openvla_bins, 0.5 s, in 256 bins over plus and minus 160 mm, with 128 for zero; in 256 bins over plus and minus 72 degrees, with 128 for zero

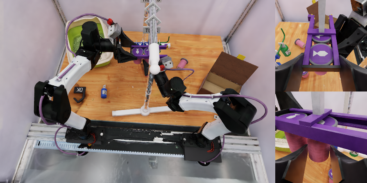R 53 -153 799, -41 -90 13, 90 -38 20, 40. L -13 -180 754, 100 1 1, -1 89 -46, 64. Camera 921, 1 -46 -89

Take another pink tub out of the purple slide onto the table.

152 130 128 128 127 126 69 128 128 128 128 128 128 139
